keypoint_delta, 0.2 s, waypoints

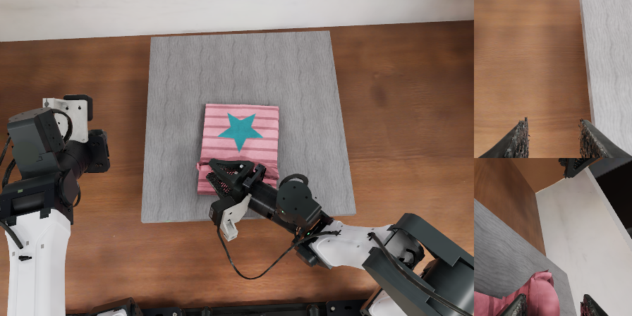R -54 726 254, -85 7 52, 16 -91 39, 34. L -280 677 306, -1 72 69, 100 0 2, 33. Camera 911, -1 93 36, 100 1 0

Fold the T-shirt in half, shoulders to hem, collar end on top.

R499500497500506499501498502 L500500500505500500496500500
